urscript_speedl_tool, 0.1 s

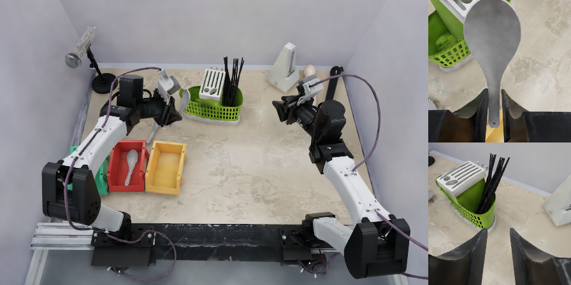R 208 696 518, -50 10 86, 87 1 50, 30. L -117 771 514, 75 49 44, 56 -13 -82, 14. Camera 975, 0 88 47, 100 0 0

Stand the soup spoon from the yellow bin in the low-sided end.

speedl(in_tool([0.000, 0.000, 0.000, 0.00, 0.00, 0.00]), a=5) # right
rq_move(164) # right
speedl(in_tool([0.071, -0.073, 0.040, -0.30, 0.45, 0.38]), a=5) # left
rq_move(255) # left
